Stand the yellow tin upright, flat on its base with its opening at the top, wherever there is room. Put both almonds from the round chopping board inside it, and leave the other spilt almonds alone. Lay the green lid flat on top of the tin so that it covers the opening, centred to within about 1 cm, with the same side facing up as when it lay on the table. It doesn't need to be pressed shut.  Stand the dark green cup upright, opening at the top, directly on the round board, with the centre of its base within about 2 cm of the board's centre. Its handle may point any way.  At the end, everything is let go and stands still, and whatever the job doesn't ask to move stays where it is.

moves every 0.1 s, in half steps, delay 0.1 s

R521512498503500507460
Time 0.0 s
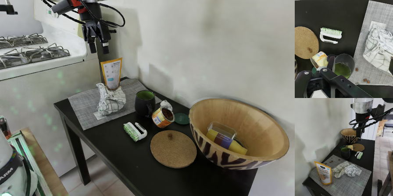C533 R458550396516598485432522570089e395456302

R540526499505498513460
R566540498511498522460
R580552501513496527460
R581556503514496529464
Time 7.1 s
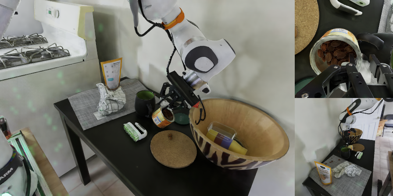C533 R520604394445582515438448559030e466486337

R504504499
R504504499
R503502501
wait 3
R501502502500500500470
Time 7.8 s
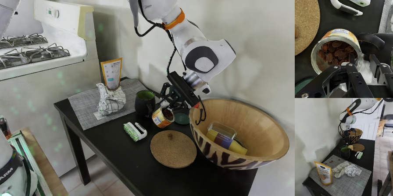C533 R520604394445582515438448559030e466486337

R501502502500500500470
R501502502500500500473
R501504502500500500483
R503502501500500500493
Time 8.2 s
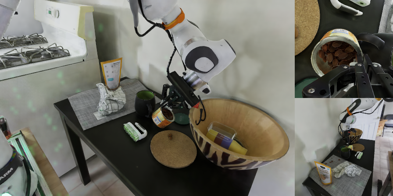C533 R520604394445582515438448559006e466486337

R503502501500500500494
R503500501500500500494
R503500501500500500494
R507488497498500494494
R512474491497500488494
R517448476495500476494
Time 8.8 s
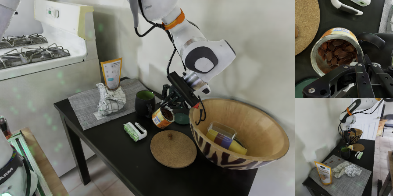C533 R520604394445582515438448559006e465486337

R516422459491500465494
R498406430484498455494
R477398408482500449494
R450416393482502449494
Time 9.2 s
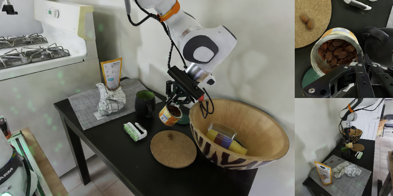C533 R527596390462592512429463559006e457477334

R430438388483502451494
R426462400485502461494
R417480404485504461494
R417490408486504458494
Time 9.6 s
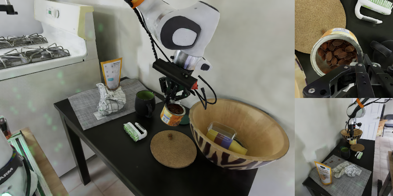C533 R521589378483598506423482561006e441464326

R423494418487504462494
R414498424492502473494
R410500428495502483494
R409504426496502489494
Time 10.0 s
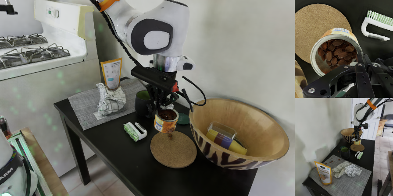C533 R513591369495600502422495562006e430459320

R428500442496502491494
R428508449497502493494
R427516451497502493494
R420526450497502493494
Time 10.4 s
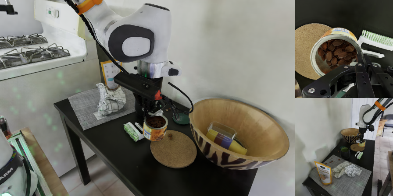C533 R502594361497600502422497562006e422456314

R434520457497502493494
R440532463498502494494
R449540468500502494494
R452548471498502494494
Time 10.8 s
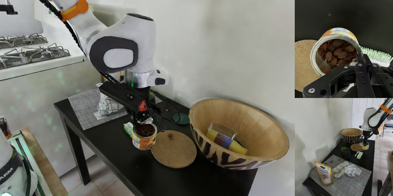C533 R494599357498600501422497562006e419456312

R458546476
R470544484
R481540490
R490536495
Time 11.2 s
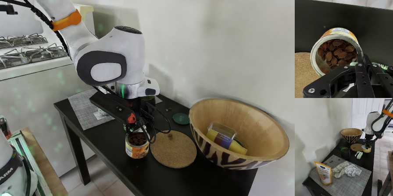C533 R488606353499600501422498563006e421456313

R493532498
R494528500
R494520500
R494518500
